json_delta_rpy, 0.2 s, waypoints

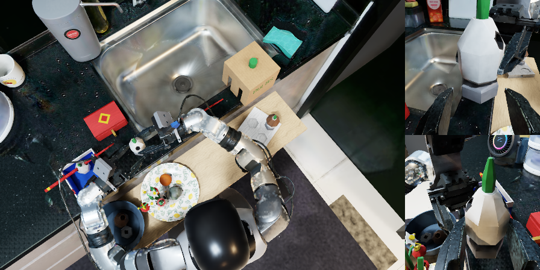R 308 125 160, -6 99 -9, 100 6 -1, 38. L 298 147 131, 50 -86 -9, -86 -50 2, 52. Camera 4 45 1070, 29 -10 -95, -33 -95 0

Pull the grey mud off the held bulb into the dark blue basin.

{"right": {"position": {"x": 0.1, "y": -0.3, "z": -0.3}, "rotation": {"roll": -0.1, "pitch": -0.3, "yaw": -0.7}, "grip": 0.00}, "left": {"position": {"x": 6.2, "y": -12.7, "z": -2.0}, "rotation": {"roll": 0.2, "pitch": 0.1, "yaw": 0.1}, "grip": 0.66}}
